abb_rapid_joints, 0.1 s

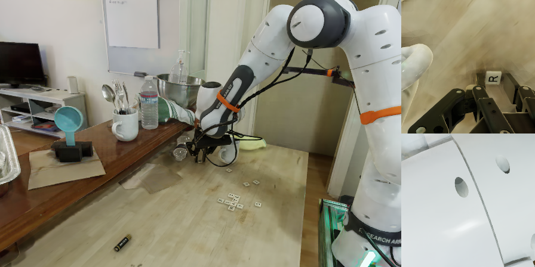R joints -11 26 -11 -124 -8 162 37, 573 -236 16, 16 -19 -97, 77 64 0, 31. Camera 223 634 518, 35 -86 -38, -92 -39 5
MoveAbsJ [-10.9,26.3,-10.6,-123.5,-7.9,162.1,36.7], vmax, fine, tool0;
g_MoveTo 31.4;

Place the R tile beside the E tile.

MoveAbsJ [-11.1,26.4,-10.3,-123.0,-7.7,161.3,36.5], vmax, fine, tool0;
g_MoveTo 0.0;
